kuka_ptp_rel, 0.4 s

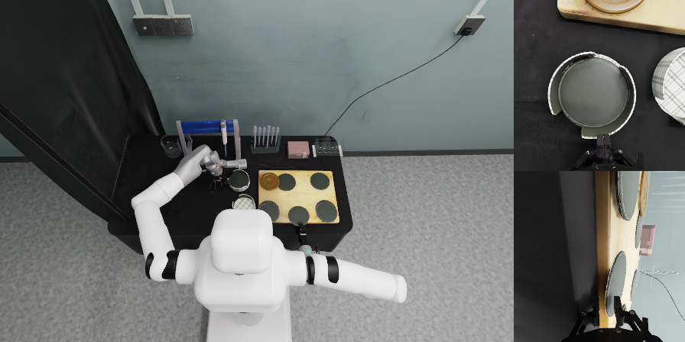R joints -19 68 -58 -121 -19 50 -41, 274 -261 25, 91 3 -42, 42 2 91, 20. L joints -70 29 83 -68 -15 43 -58, 496 116 43, 5 -27 -96, -98 -21 0, 0. Camera -153 -29 1329, 49 -1 -87, 2 -100 2

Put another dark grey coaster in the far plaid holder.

R: PTP_REL {A1 1.48, A2 -0.81, A3 0.05, A4 0.27, A5 -0.14, A6 0.60, A7 1.77}
R: GRIP(0.0)
L: PTP_REL {A1 0.00, A2 -0.05, A3 -0.02, A4 0.13, A5 0.00, A6 -0.11, A7 -0.02}
